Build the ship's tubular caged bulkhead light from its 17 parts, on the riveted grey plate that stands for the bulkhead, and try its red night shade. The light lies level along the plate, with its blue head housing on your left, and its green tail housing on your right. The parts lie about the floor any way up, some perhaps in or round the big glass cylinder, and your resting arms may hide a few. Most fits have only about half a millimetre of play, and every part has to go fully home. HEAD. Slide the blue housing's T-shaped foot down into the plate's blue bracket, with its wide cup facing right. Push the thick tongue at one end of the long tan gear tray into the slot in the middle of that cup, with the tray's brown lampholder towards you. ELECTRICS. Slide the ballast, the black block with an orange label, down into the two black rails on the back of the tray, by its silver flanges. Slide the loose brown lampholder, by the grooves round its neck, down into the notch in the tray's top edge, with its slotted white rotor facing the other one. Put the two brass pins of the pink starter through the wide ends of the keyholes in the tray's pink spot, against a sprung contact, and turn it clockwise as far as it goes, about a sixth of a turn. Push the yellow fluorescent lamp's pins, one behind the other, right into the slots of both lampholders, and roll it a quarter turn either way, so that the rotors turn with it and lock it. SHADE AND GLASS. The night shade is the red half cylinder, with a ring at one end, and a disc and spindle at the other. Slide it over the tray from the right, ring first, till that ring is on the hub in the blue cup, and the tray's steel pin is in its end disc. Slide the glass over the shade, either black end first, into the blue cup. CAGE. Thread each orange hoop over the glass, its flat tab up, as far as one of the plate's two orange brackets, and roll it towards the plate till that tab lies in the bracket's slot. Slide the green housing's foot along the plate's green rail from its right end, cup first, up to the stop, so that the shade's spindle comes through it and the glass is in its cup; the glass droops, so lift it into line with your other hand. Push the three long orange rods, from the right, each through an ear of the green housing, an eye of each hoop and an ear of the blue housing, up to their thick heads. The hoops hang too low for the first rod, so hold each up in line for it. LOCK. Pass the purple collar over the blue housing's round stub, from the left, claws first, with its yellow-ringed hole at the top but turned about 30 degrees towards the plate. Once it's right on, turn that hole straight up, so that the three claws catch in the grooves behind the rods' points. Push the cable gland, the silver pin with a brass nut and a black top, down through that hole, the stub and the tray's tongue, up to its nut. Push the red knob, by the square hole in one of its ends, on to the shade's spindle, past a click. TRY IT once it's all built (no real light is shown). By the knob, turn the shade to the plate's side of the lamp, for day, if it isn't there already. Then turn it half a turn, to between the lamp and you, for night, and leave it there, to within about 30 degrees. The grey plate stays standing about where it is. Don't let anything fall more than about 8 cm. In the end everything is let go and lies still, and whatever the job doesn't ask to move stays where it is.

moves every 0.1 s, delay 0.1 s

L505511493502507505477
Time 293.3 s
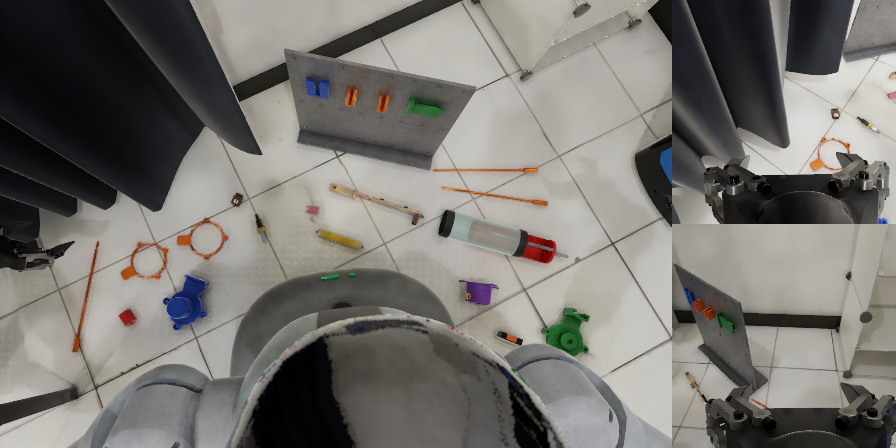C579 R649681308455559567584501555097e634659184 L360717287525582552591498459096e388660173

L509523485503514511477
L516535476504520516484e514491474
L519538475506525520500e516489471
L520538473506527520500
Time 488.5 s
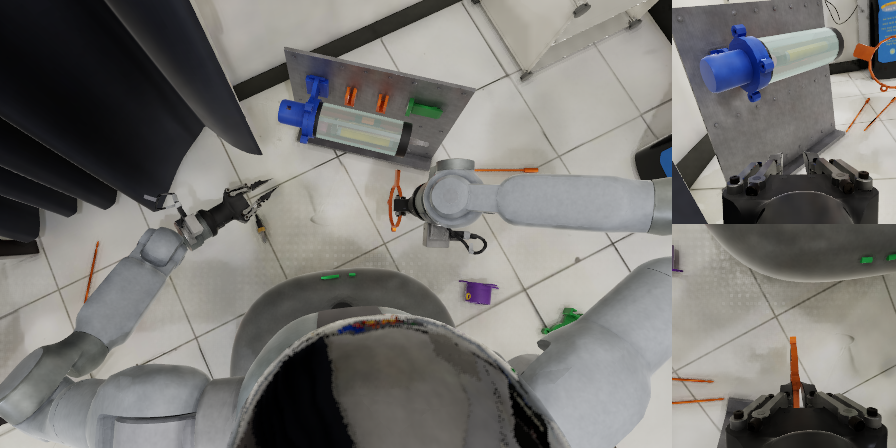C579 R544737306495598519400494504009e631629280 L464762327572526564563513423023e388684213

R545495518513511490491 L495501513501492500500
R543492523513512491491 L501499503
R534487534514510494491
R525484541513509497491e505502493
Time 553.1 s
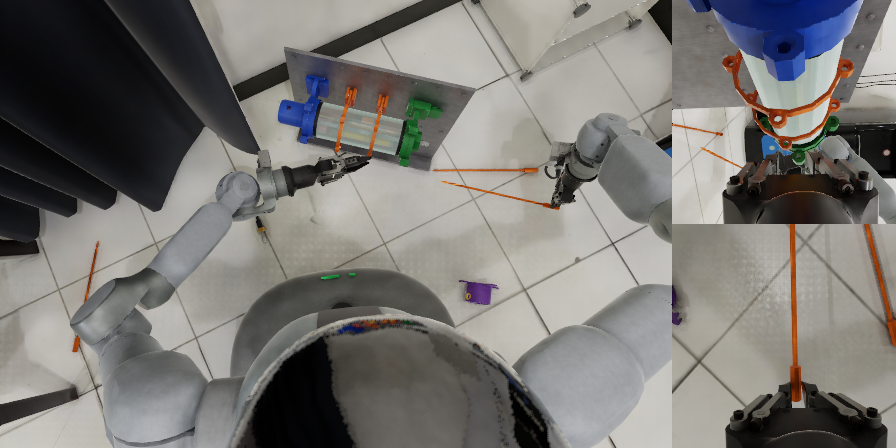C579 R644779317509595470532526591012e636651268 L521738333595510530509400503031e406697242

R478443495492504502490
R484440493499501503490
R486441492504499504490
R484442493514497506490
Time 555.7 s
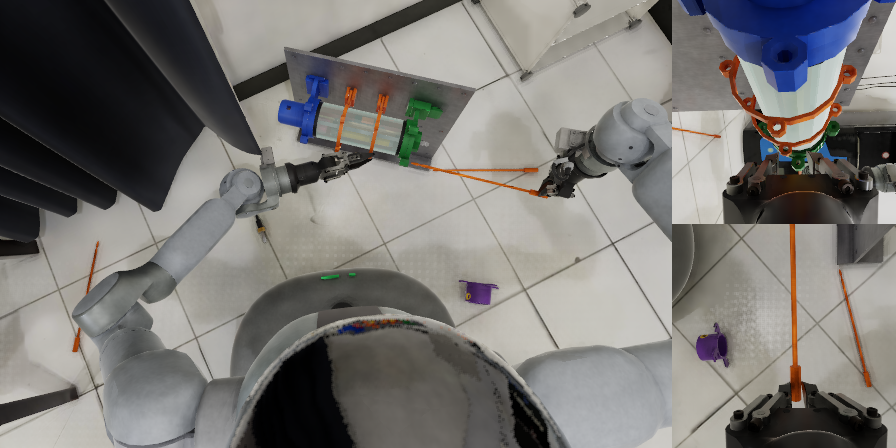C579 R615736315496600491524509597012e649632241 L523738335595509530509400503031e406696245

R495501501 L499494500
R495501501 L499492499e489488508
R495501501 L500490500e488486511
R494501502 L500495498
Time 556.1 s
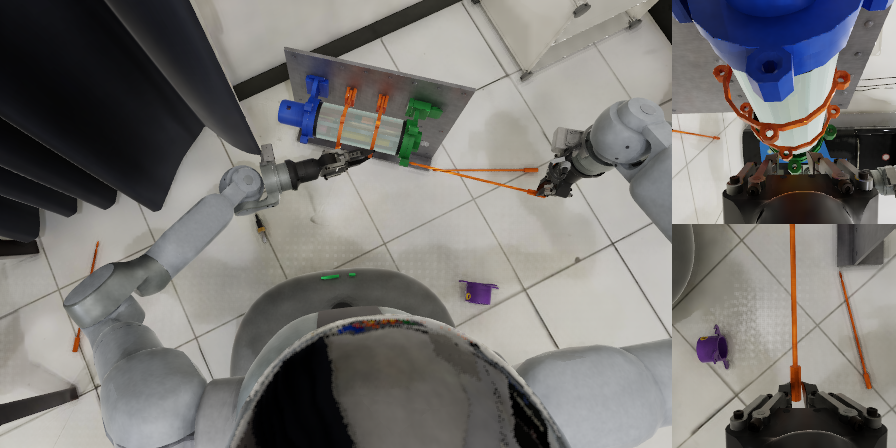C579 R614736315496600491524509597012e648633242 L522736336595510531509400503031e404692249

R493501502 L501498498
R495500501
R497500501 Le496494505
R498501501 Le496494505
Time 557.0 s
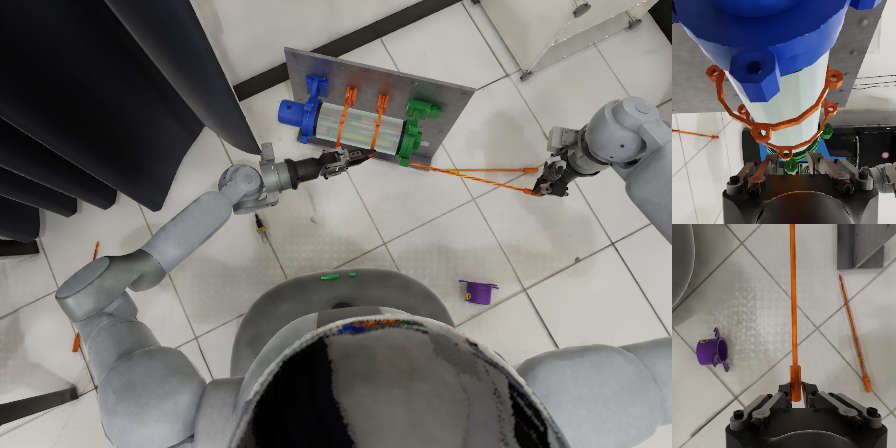C579 R612736316496600491524509597012e648633243 L523735336595510530509400503031e402690251

hold
hold
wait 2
R500498499500500499490
R500495498499500498490
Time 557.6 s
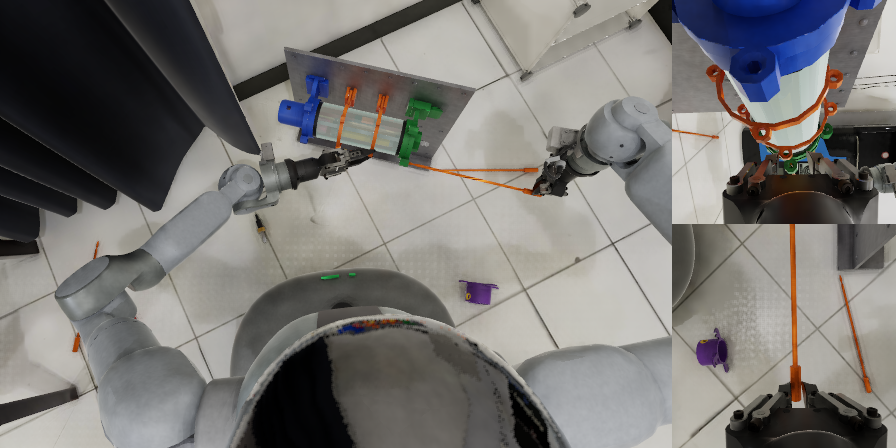C579 R612736316496600491524509597012e648633243 L523735336595510530509400503031e402689251

R496496500
R492498503
R485499505
R480499507
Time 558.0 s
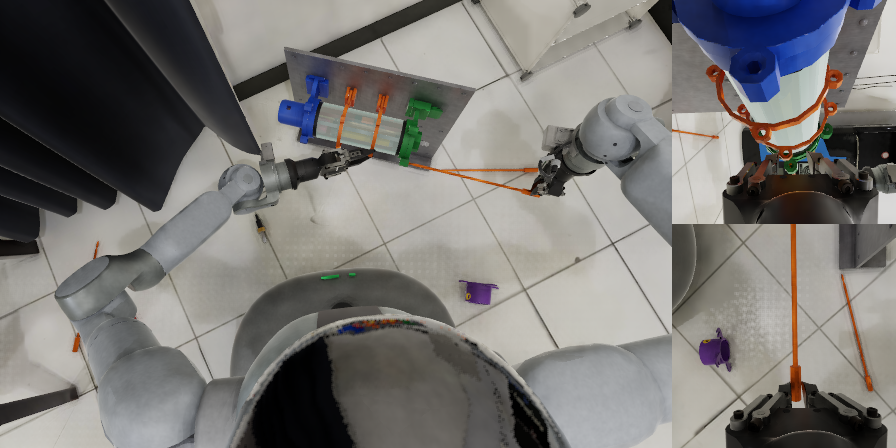C579 R610735315498599490524510596012e648633245 L523735336595510530509400503031e402689251

R473499509
R471499510501498502490
R481500506501500500490
R487500503e490446531
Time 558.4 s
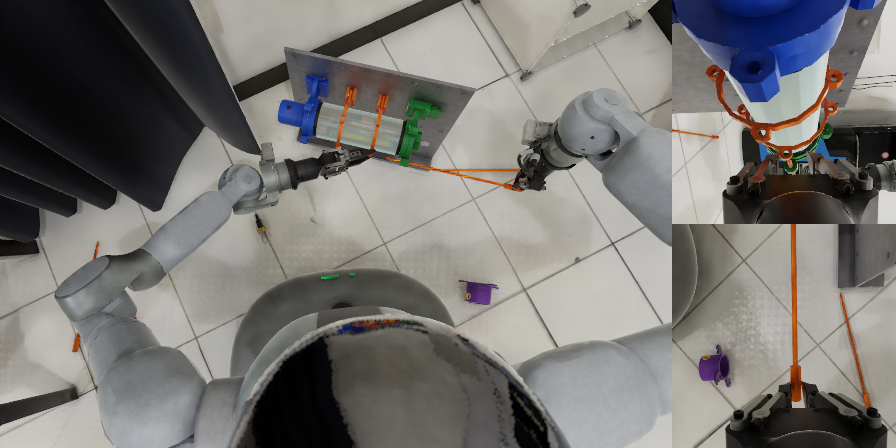C579 R599735319495600491523509597012e645630252 L523735336595510530509400503031e402689251

R487501501499501497490e481429542
R495502496498501495490e482439537
R507503493498501494490e485454525
R510503493498500495490e491476513
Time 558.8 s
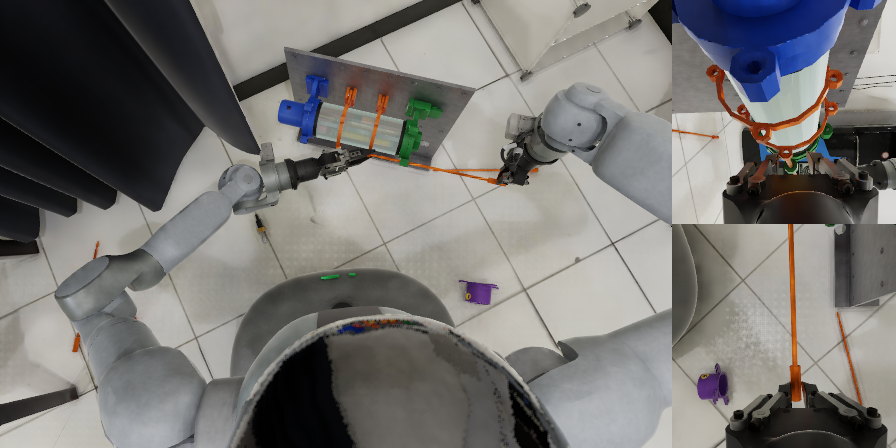C579 R593734321496600492524508597012e642618261 L523735336595510530509400503031e402689251

R503503495
R499501499
R498501500
R498501500e494489507
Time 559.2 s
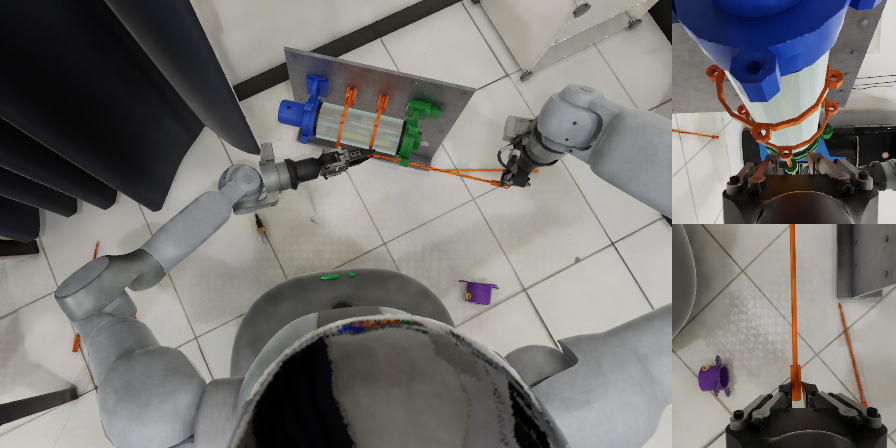C579 R593735320498600491524509597011e639613264 L523735336595510530509400503031e402689251

R498501499e493487508
R499500500
R498501501
R498501501
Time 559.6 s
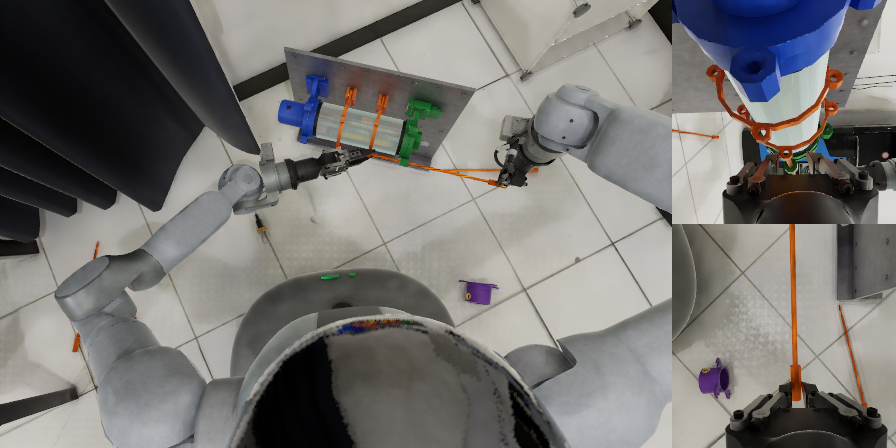C579 R592735320498600491524509597011e637610266 L523735336595510530509400503031e402689251

R498501501500499501490e492487508
Re493487507
R504500500
R502500499
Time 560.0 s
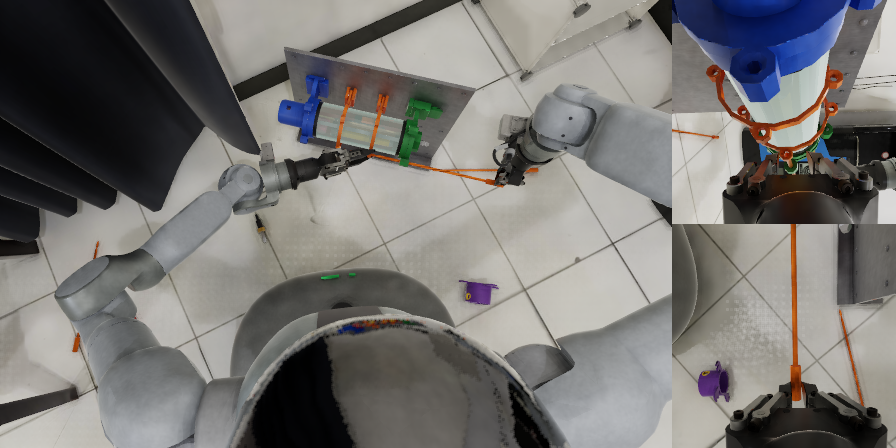C579 R591736321497600491523509597011e635607268 L523735336595510530509400503031e402689251

hold
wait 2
R496500501 L497506501
R490500503 L494511502
R486500504e487489517 L483512504
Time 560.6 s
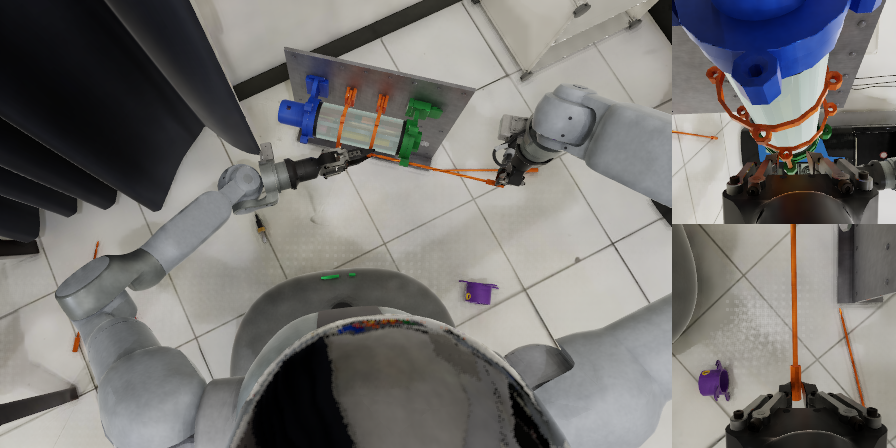C579 R590736321497600491524510597011e634606270 L521736336595509530509400503031e401689252

R483499505e483485520 L475507506e490487507
R486499505 L469506509e487483508
R486500504 L470507508
R484500504 L475506505
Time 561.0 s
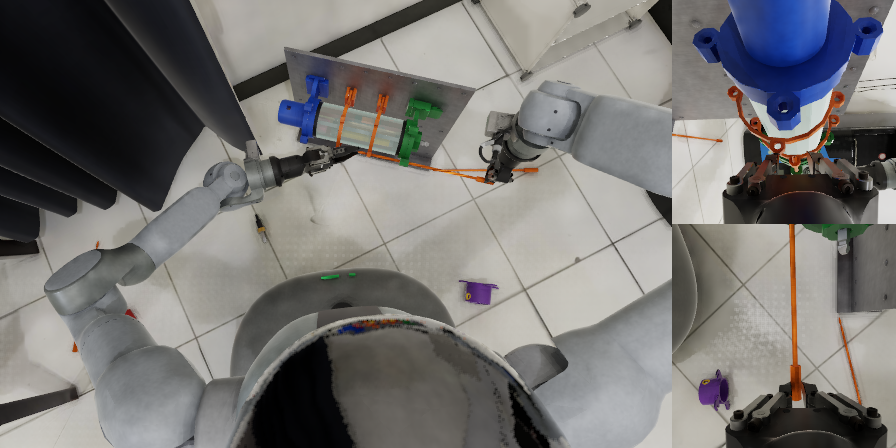C579 R584736322497600491523509597011e629602276 L511737338595509530508400503031e399685254

R484500505e480486519 L478504506
R486499504e477482519 L485499505e492486507
R493499503 L489496504e491484509
R497500501 L495494501
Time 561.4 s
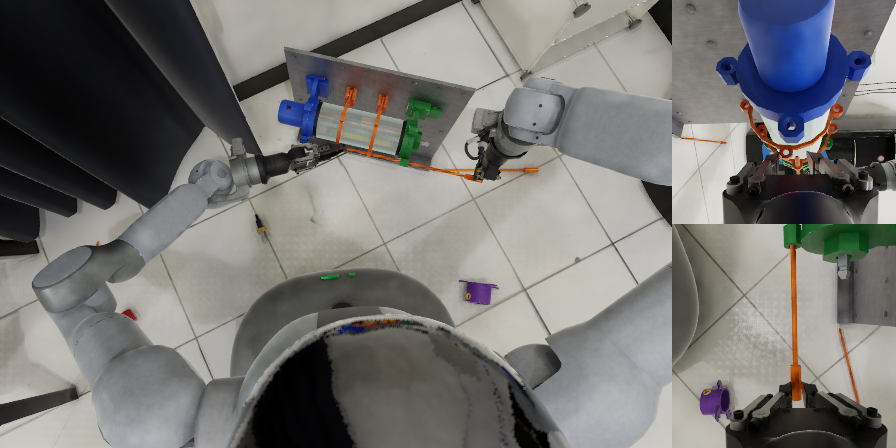C579 R579735324496600491523509597011e623599280 L505737340595509530509400503031e396682255

Re485488510 L499493498
Re486488509 L501495499
R502500500 Le497494503
Le498495503
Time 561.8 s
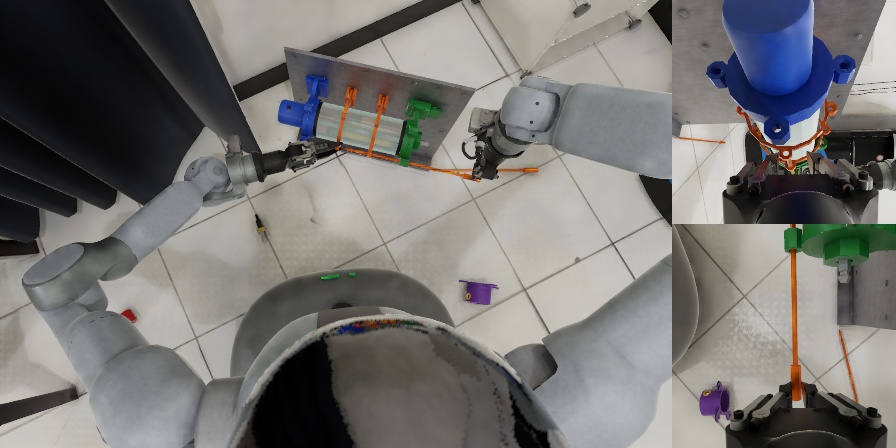C579 R578735324497600491523509597011e620596282 L504735340595509530509400503031e394679255

L499501499
L499502499
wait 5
R500499500500500499490
R500498499
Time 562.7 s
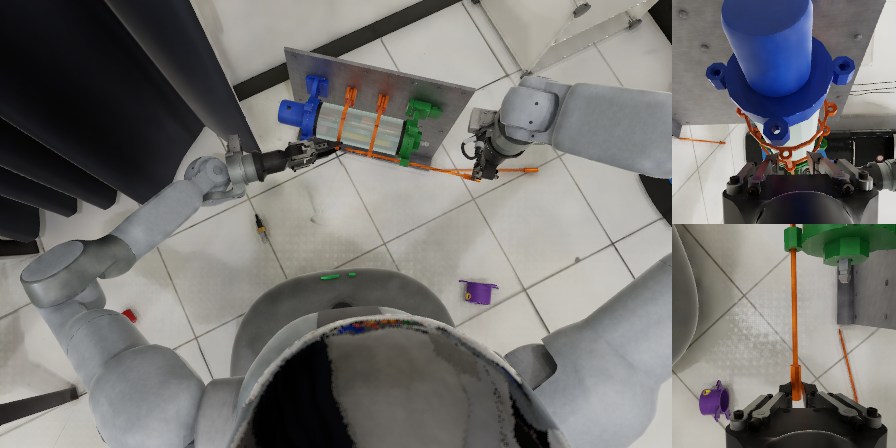C579 R578735324497600491523509597011e618594283 L504735340595510530509400503031e394678256

R496498500e483487509
R492499502e476484513
R494498503
R496499502
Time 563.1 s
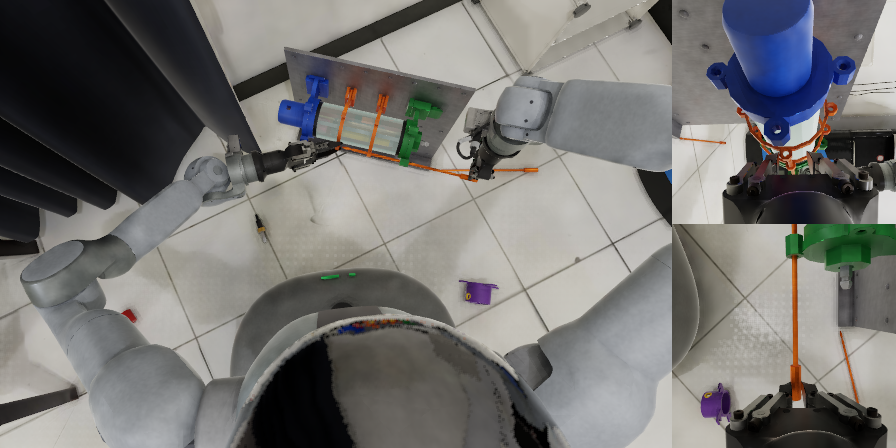C579 R576735324497600491523509597011e613591285 L504735340595510530509400503031e394678256

R496499502e482489508
R496499502e477486510
R500498503
R499499502
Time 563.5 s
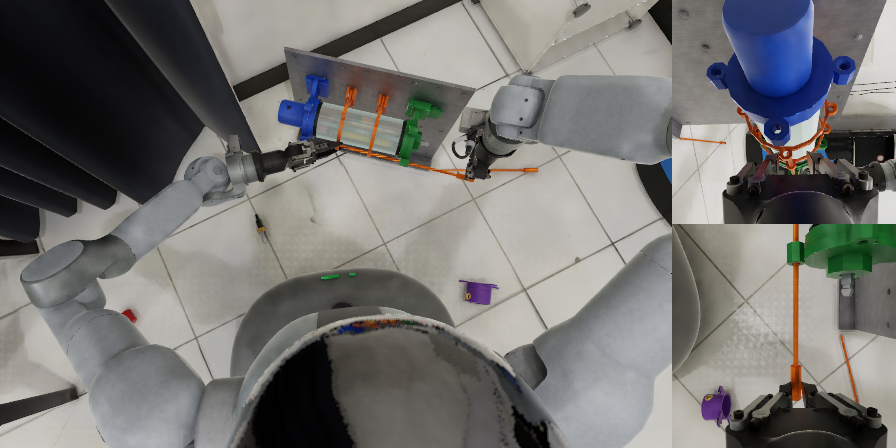C579 R574735324497600491523509597011e607588288 L504735340595510530509400503031e394678256

R498499502e484492506
R497499502e480490507
R497498503
R495498503
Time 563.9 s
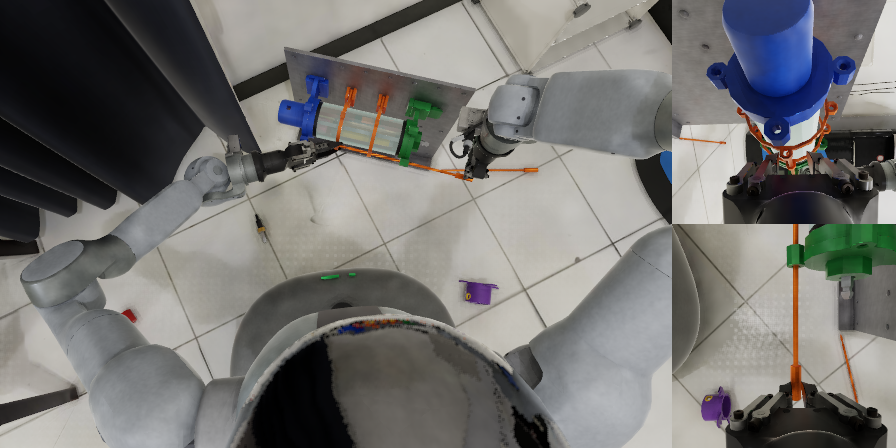C579 R573735324498600491523509597011e602585290 L504735340595510530509400503031e394678256

R496499503
R497499503e492497503
R498499502e492497503
R499498501
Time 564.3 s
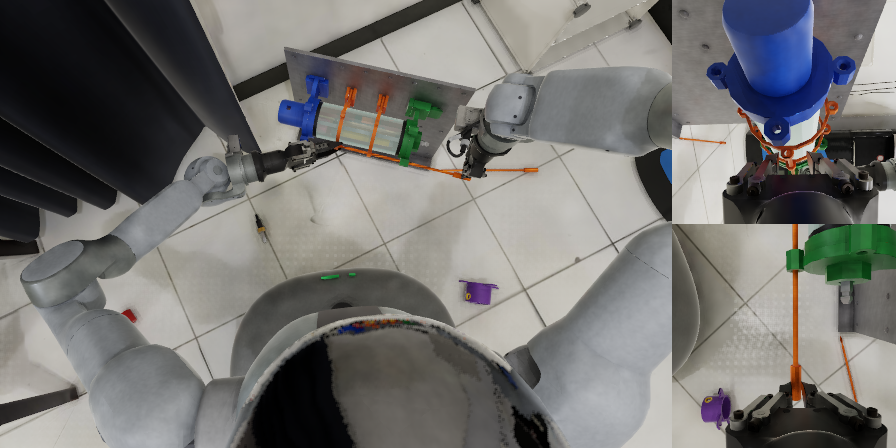C579 R572735325498600491523509597010e600585291 L504735340595510530509400503031e394678256

R499498501
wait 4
R496500502 L498503498
R493500502 L496507497
R486500505 L490506494
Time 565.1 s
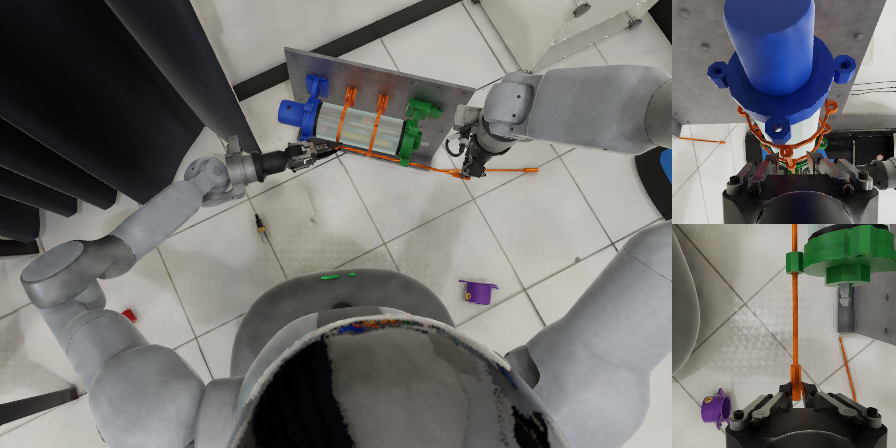C579 R572735325498600491523509597010e598584291 L504736340595509530509400503031e394678256

R481501506e477498511 L485502492e490488499
R476501507e471497513 L481500488e486484497
R477501507 L482499486
R479501506 L483499482
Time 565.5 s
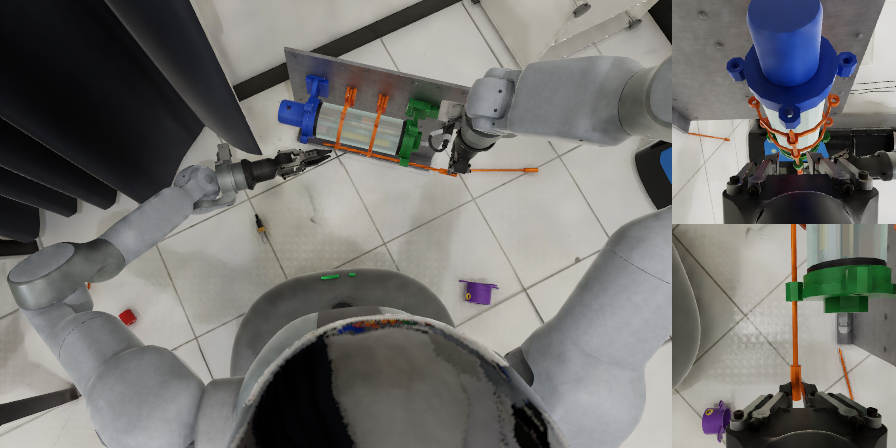C579 R564735327498600491524509597010e591583294 L497737336595510530509400503031e390674254

R482501505 L483499479
R490501503e486499505 L485500480
R496501501e487498503 L488499484
L492498489e493489499
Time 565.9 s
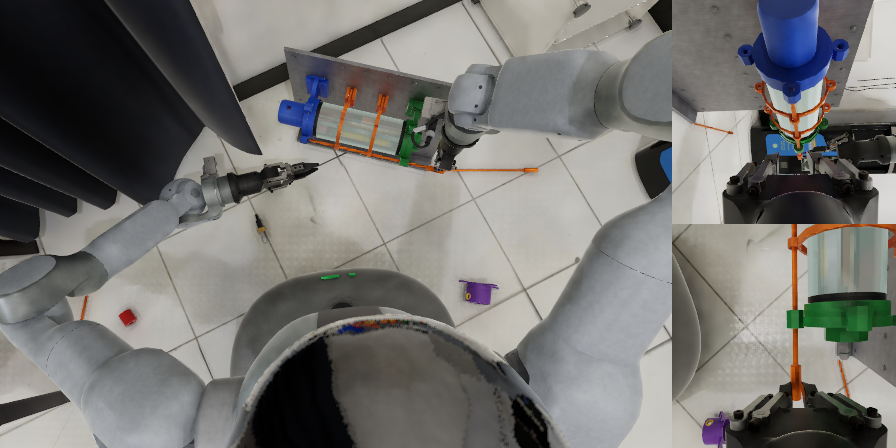C579 R557735328497600491523509597010e586584296 L491737328595510530509400503031e386671249

R502501499 L493499492e494489501
R502501499 L497498496
R502501499
L501498501
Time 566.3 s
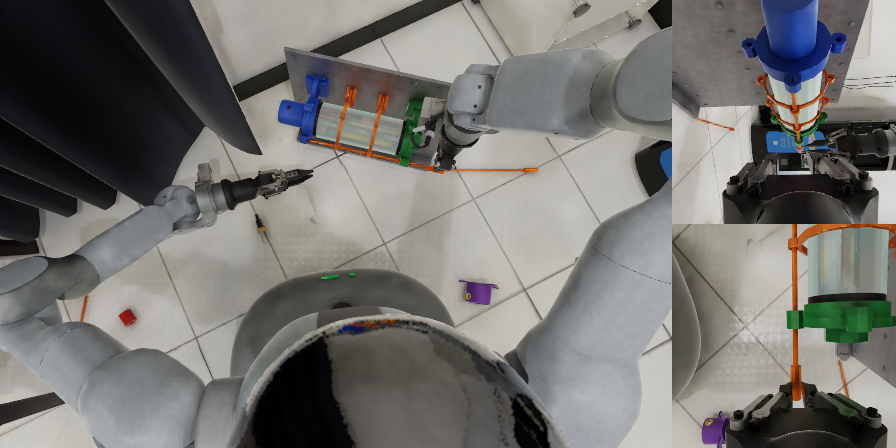C579 R557735329497600491523509597010e585583296 L488737325595510530509400503031e384668249

L501498501
L501498501
hold
hold
hold
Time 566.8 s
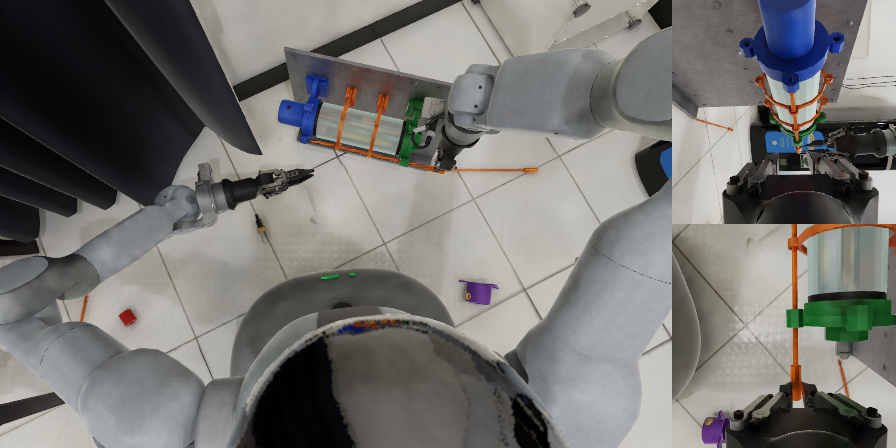C579 R558735328498600491523509597010e584583296 L489737325595510530509400503031e384668249

R499500500
R497500501
R496500501
R495500501
R494500501
R493500502
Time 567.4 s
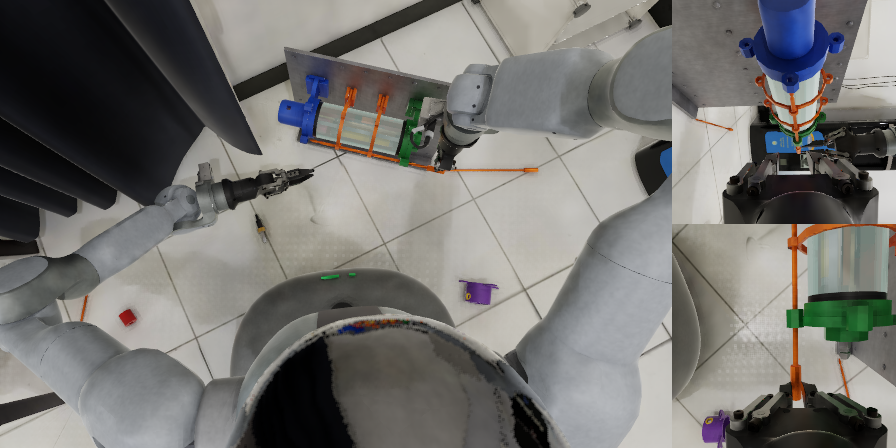C579 R557735328498600491523509597010e584583296 L489737325595510530509400503031e384668249

R493500502
R492500502
R489500503
R486500504
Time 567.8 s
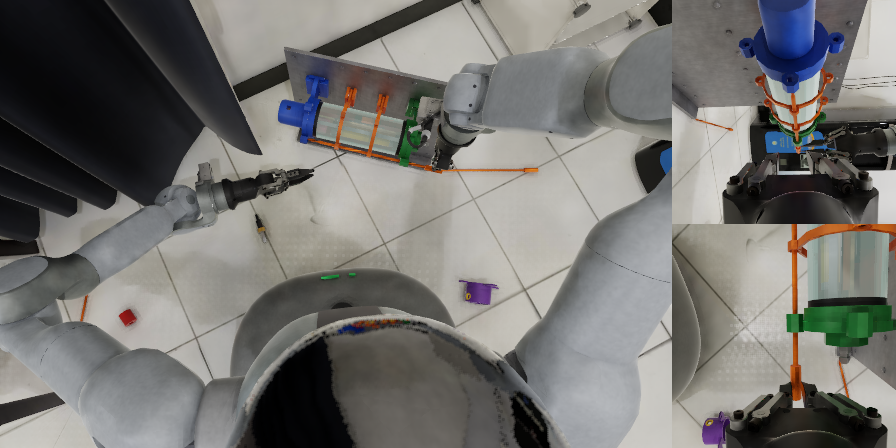C579 R556735329499600491523509597010e583583297 L489737325595510530509400503031e384668249

R488500503
R491500502
R493500501
R493500501
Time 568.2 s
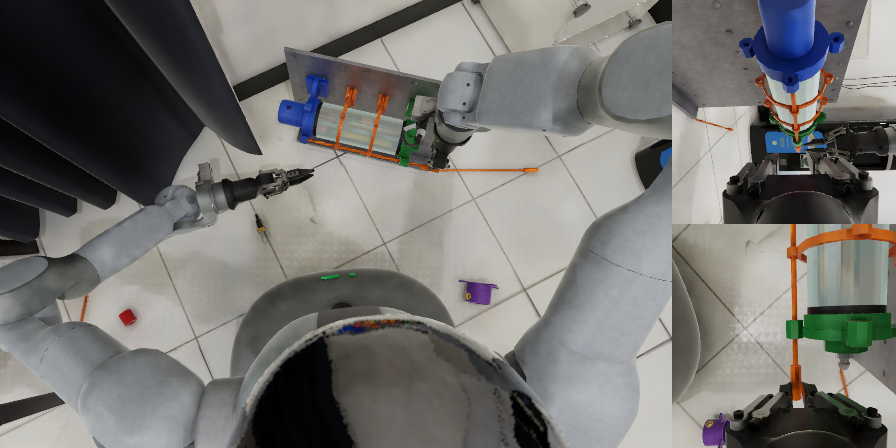C579 R554735329499600491523509597010e582584297 L489737325595510530509400503031e384668249

R493500501
R493500501
R493500501
R493500501
R493500501
R493500501
R493500501
R493500501
R493500501
R494499501
R495499501
R494498501
R493498501
R493498501
R493498501
R493498501
R493498501
R496499501
R497499501
R497499500
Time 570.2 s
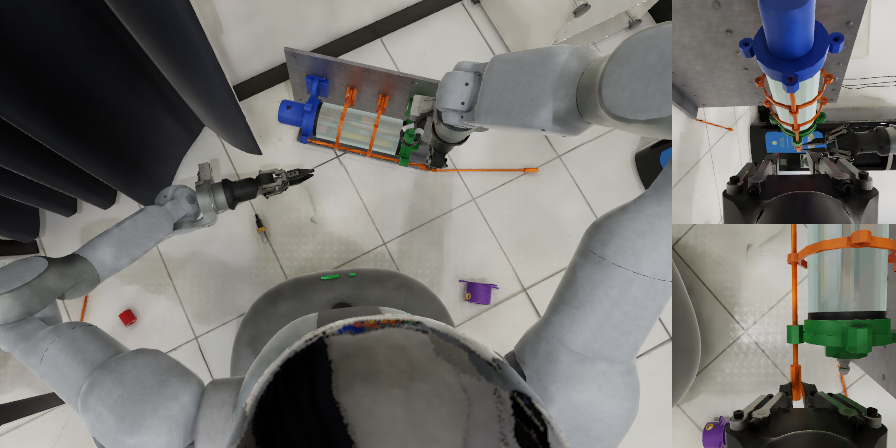C579 R553735330498600491523509597010e582584297 L489737325595510530509400503031e384668249

hold
hold
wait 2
R498500501
R496500501
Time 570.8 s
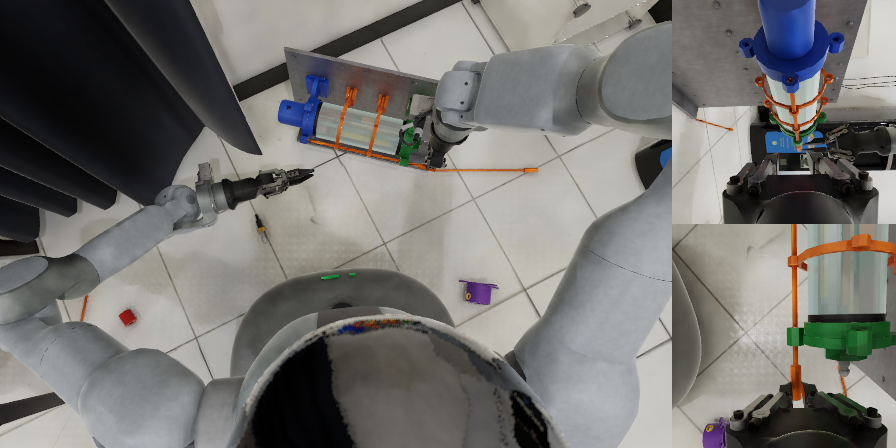C579 R553734330498600491523509597010e581584297 L489737325595510530509400503031e384668249

R494500502
R494501502
R494501502
R494501502
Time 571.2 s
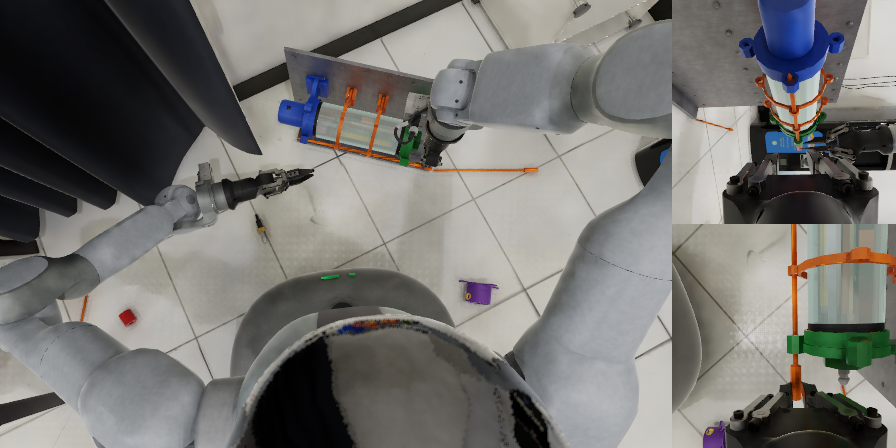C579 R550734330498600491523509597010e580584298 L489737325595510530509400503031e384668249

R494501502
R494501502
R495501501
R496501501
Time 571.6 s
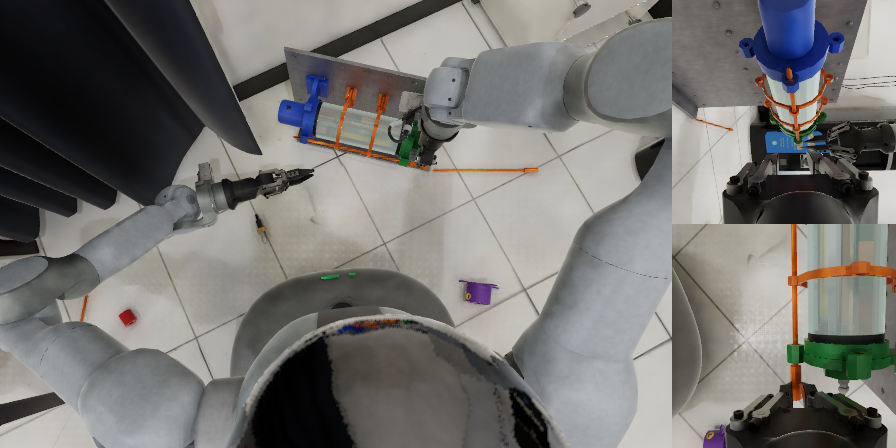C579 R547734331498600491523509597010e579584298 L489737325595510530509400503031e384668249

R496501501
R497501501
R497501501
R497500500
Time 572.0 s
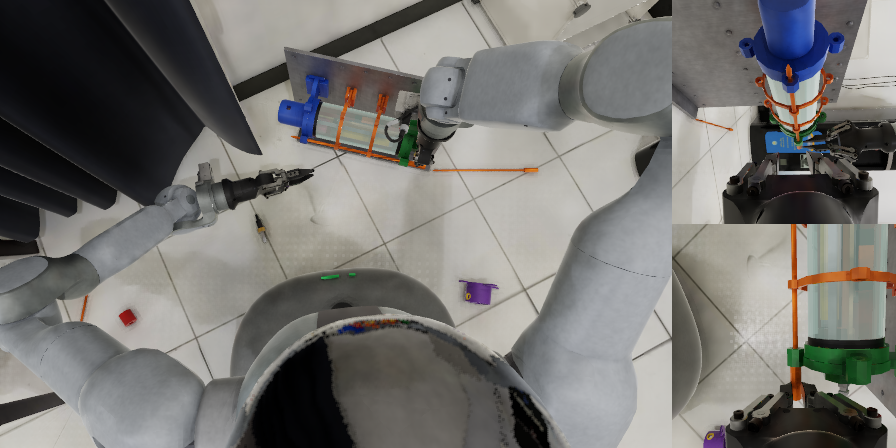C579 R547734331498600491523509597010e578584299 L489737325595510530509400503031e384668249

R497500500
R497500501
R498500501
R498500500
R498500500
R498500500
R498500500
R498500501
R498500500
R498500500
R498500501
R498500500500499501516
R498500500500499501516
R500500501500500500513
R506501500
